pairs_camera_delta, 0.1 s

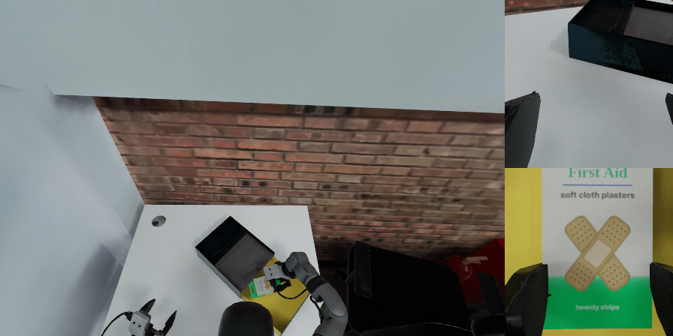R 80 447 984, -47 69 55, -26 -71 66, 58. L -284 448 805, 39 -45 80, 92 27 -30, 80. Camera 1051, 2 -68 -73

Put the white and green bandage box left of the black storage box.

R: position x=+19 y=-3 z=-24 rotation rx=-0.1 ry=-0.3 rz=+0.9 grip=-6 | L: position x=+0 y=+0 z=+0
